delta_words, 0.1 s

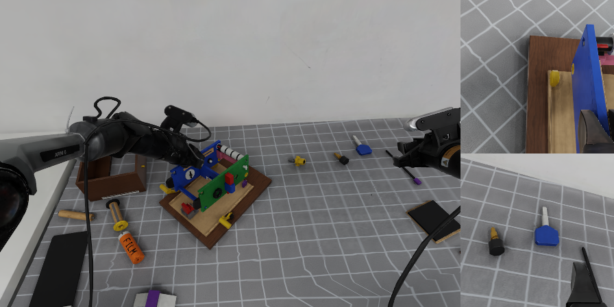R 396 441 401, 2 58 81, 97 -22 14, 29. L -97 481 412, 48 79 38, 74 -13 -66, 9. Camera 597, -2 75 66, 100 3 0

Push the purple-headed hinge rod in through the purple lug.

R right 31 down 18 away 5 ccw 1 tipleft 1 open 1 L left 6 down 4 away 3 tipaway 1 ccw 1 tipleft 1 close 9
